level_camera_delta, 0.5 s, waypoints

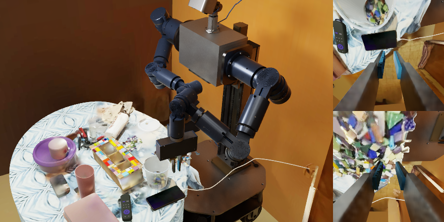R 89 1255 1506, 6 99 -9, 85 0 53, 24. L 40 1116 1212, 0 100 0, 92 0 40, 17. Camera 1279, 0 56 83, 100 0 0

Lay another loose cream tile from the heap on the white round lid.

R500504499500500500501 L500500500500500500499
